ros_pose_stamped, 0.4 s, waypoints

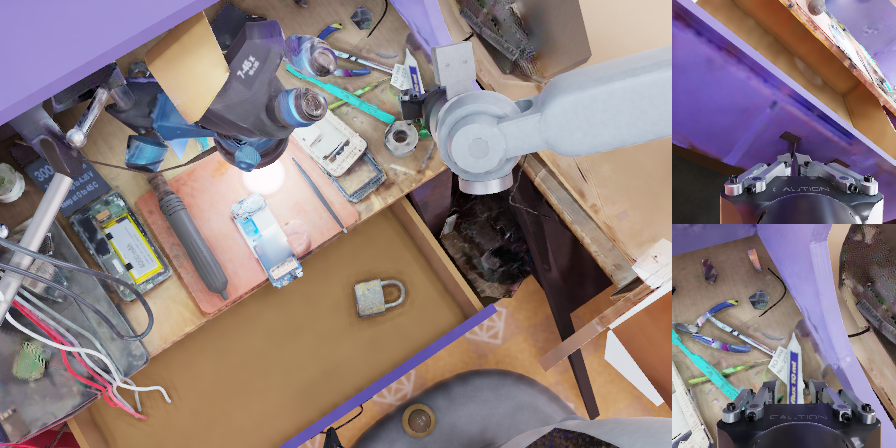R 539 -229 36, 52 -22 -82, -38 -92 0, 36. L 212 139 -78, 78 -42 -46, -1 -74 67, 6. Camera 226 121 1025, 21 -14 -97, -55 -83 0
right_pose: {position: {x: 0.5393, y: -0.2290, z: 0.0357}, orientation: {x: 0.937, y: -0.187, z: 0.291, w: 0.057}}
right_gripper: {position: 0.0355}
left_pose: {position: {x: 0.2125, y: 0.1387, z: -0.0775}, orientation: {x: 0.840, y: 0.154, z: 0.408, w: 0.324}}
left_gripper: {position: 0.0059}

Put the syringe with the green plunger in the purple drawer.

right_pose: {position: {x: 0.5443, y: -0.2326, z: 0.0150}, orientation: {x: 0.937, y: -0.187, z: 0.289, w: 0.057}}
right_gripper: {position: 0.0000}
left_pose: {position: {x: 0.2126, y: 0.1387, z: -0.0775}, orientation: {x: 0.840, y: 0.154, z: 0.408, w: 0.324}}
left_gripper: {position: 0.0000}
